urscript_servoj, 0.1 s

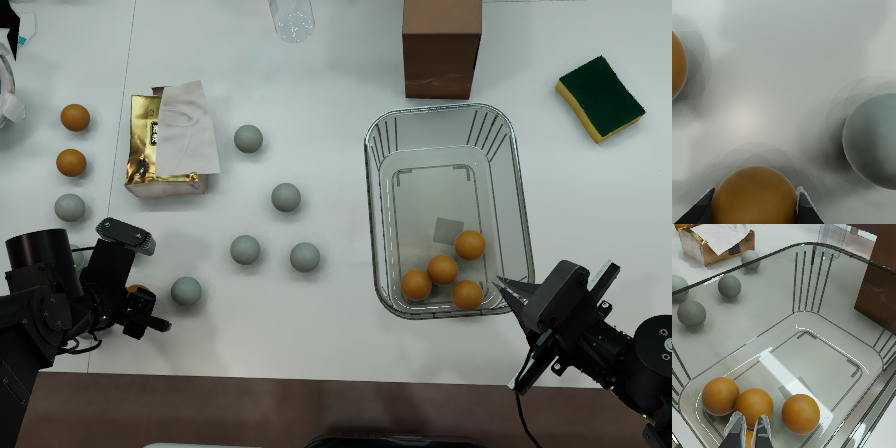R joints 22 60 20 15 -25 -13, 268 -113 135, 60 71 -36, 77 -64 2, 6. L joints 17 80 43 -38 9 36, 263 349 27, 25 -9 -96, -34 -94 0, 33. Camera 150 9 845, 25 9 -96, 3 -100 -8
servoj([0.3791, 1.0411, 0.3420, 0.2595, -0.4359, -0.2297]) # right
rq_move(238) # right
servoj([0.2902, 1.3950, 0.7496, -0.6648, 0.1657, 0.6202]) # left
rq_move(155) # left

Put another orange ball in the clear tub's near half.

servoj([0.3773, 1.0484, 0.3264, 0.2102, -0.4166, -0.2308]) # right
servoj([0.2895, 1.3948, 0.7535, -0.6699, 0.1680, 0.6243]) # left
rq_move(181) # left
